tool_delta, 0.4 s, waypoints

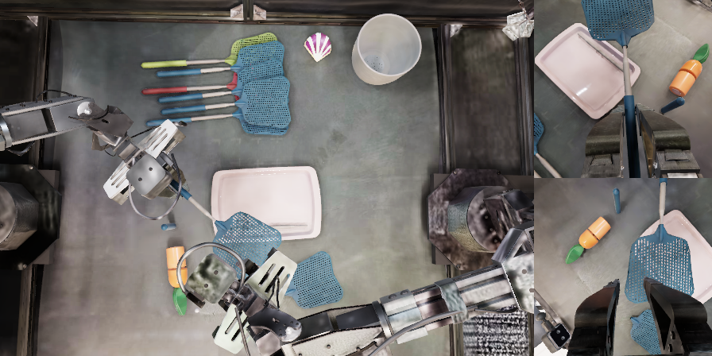R -24 674 -93, -35 91 24, 59 1 80, 25. L -122 726 47, 51 71 -49, -69 0 -72, 11. Camera 854, 4 99 10, 100 -4 0

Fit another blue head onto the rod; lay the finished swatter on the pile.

R449592550521492449501 L429422481545504458489
